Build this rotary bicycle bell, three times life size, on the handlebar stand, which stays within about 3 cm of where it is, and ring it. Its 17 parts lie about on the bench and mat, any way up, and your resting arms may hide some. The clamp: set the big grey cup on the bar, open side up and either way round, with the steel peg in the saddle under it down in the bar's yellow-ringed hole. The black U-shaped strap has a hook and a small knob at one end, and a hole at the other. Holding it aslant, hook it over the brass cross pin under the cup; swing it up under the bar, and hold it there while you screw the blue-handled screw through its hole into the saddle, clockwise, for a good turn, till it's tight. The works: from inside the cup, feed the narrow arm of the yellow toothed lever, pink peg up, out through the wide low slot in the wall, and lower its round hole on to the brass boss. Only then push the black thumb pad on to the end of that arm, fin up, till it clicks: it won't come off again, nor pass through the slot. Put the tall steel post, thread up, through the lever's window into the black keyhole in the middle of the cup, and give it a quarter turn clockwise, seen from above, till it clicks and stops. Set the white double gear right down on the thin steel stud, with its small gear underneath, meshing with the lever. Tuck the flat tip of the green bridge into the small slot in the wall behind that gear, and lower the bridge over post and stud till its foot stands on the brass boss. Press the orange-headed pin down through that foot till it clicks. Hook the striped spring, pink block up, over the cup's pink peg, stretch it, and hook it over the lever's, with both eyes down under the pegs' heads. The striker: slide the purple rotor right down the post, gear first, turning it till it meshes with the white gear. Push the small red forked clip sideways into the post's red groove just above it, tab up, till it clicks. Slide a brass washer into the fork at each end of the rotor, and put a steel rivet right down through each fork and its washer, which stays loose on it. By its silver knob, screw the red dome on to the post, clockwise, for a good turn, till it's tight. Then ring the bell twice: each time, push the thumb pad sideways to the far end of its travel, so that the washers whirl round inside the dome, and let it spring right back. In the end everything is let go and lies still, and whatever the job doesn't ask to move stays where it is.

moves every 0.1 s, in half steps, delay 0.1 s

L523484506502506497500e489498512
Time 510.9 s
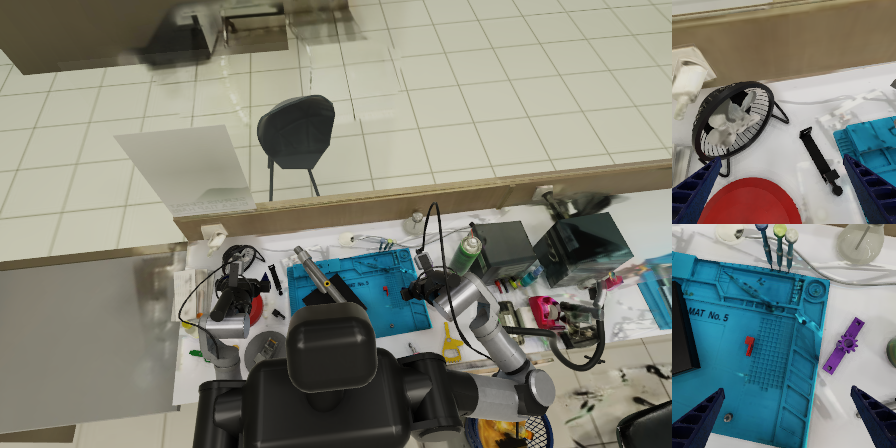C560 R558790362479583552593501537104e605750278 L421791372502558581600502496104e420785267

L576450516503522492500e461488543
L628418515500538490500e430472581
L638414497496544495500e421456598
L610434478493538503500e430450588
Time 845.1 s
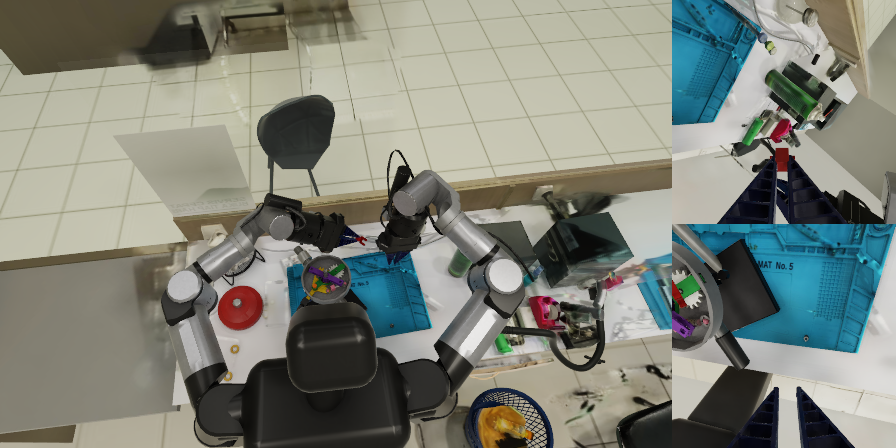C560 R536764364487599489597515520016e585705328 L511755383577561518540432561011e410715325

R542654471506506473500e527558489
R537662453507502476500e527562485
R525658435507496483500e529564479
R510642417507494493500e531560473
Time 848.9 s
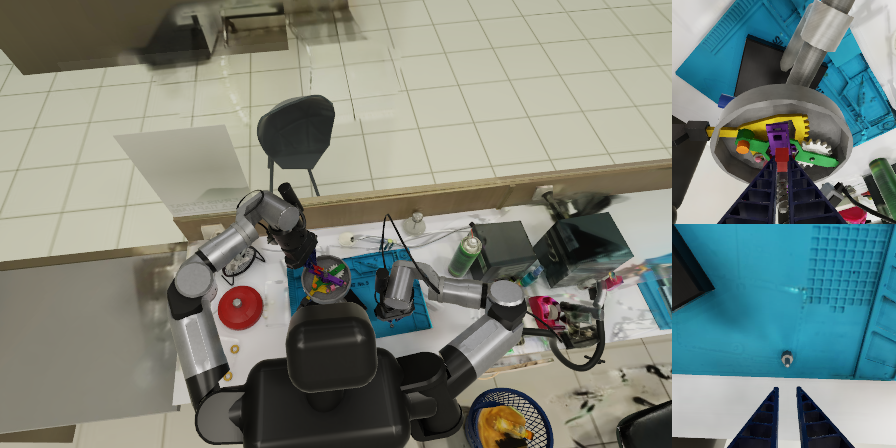C560 R540818338500600500597500523016e595727319 L476773367525596489550497587011e416703326

L498506499
L498506499
L498506499
L498506499
hold
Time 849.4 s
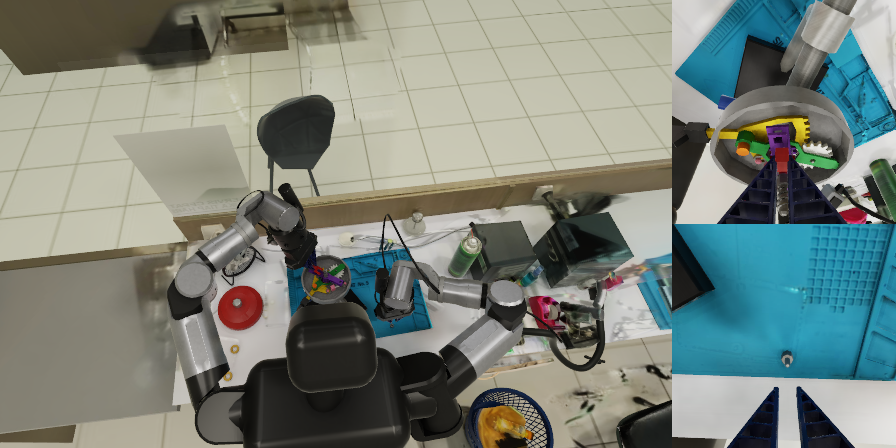C560 R540818338500600500597500523016e595727319 L476774367524596489550498587011e416703326

hold
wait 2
L504502498499498502491
L508504496
L511504495
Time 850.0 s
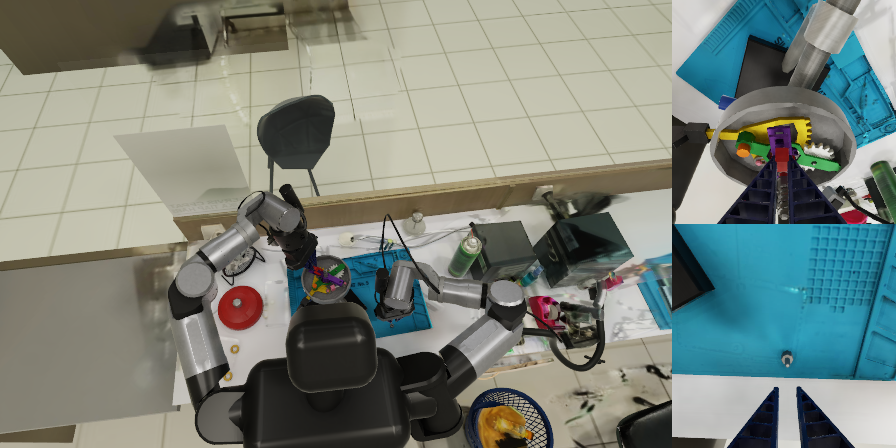C560 R540818338500600500597500523016e595727319 L476775366524596488549499587011e417703326

L506500499
hold
hold
hold
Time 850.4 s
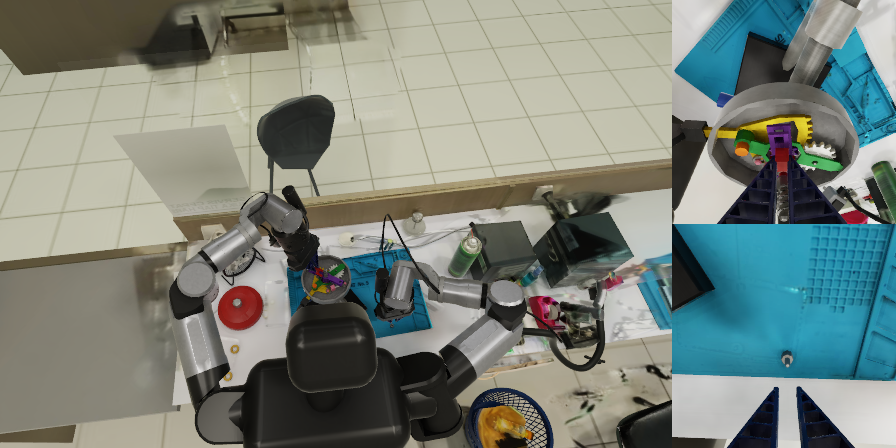C560 R540818338500600500597500523016e595727319 L477775366524596488549499587011e417704326

L506498499
L509498497
L508498496
hold
hold
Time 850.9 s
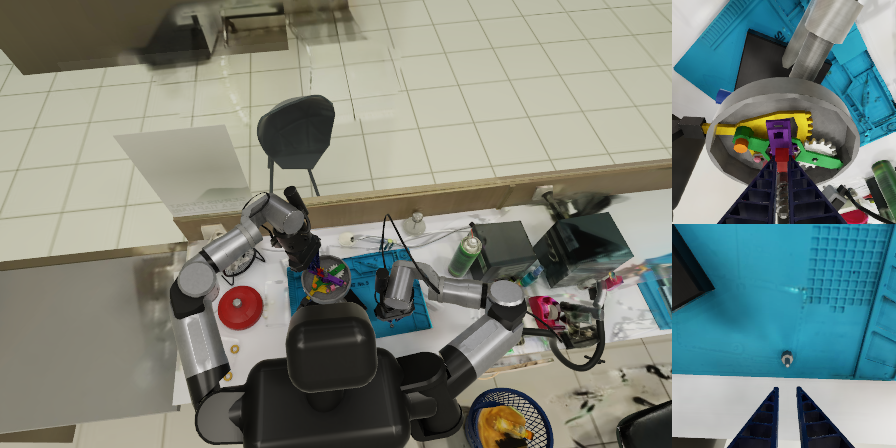C560 R540818338500600500597500523016e595727319 L478775365524596488549499587011e417703326

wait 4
L503498499
L504498498
L507500497
L508500496
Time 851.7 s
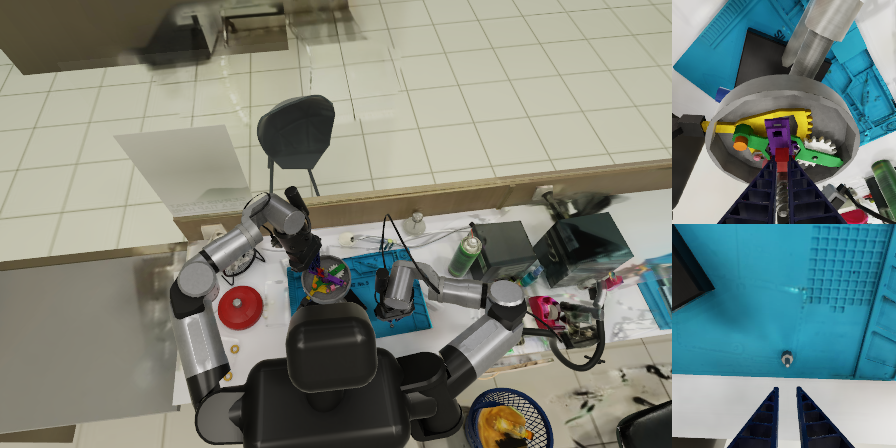C560 R540818338500600500597500523016e595727319 L479775365524597489549499587011e418703326

L507500497
L505500496
hold
hold
